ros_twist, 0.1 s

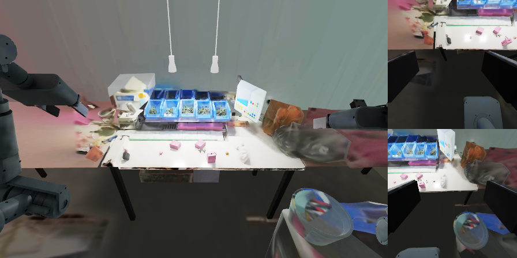R 535 -426 552, 78 -1 -62, -3 -100 -2, 88. L 600 409 558, 57 1 -82, -1 -100 -1, 88. Base. Head 0 36. Camera 71 -1 872, 81 0 -59, 0 -100 0

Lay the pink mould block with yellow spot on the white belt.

right_twist: {linear: {x: 0.000, y: 0.000, z: 0.000}, angular: {x: 0.00, y: 0.00, z: 0.00}}
right_gripper: {position: 0.088}
left_twist: {linear: {x: 0.000, y: 0.000, z: 0.000}, angular: {x: 0.00, y: 0.00, z: 0.00}}
left_gripper: {position: 0.088}
cmd_vel: {linear: {x: 0.049, y: 0.001}, angular: {z: 0.00}}
head: {pan: 0.00, tilt: 0.00}
